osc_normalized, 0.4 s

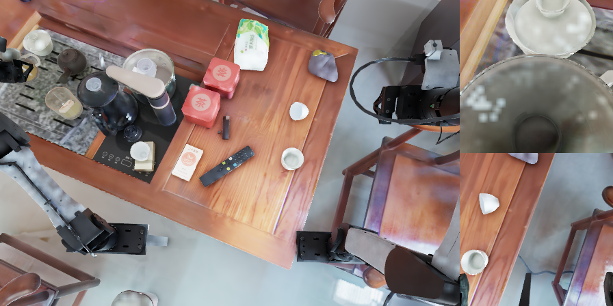R 273 -353 316, 47 -1 -88, 2 -100 2, 98. L 522 688 27, 73 -6 -68, -8 -100 1, 76. Camera -6 -11 819, 31 0 -95, 4 -100 1

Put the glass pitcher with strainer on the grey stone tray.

[0.000, 0.000, 0.000, 0.000, 0.000, 0.000, -1.00, -0.001, 0.001, -0.038, 0.000, 0.000, 0.000, -0.42]
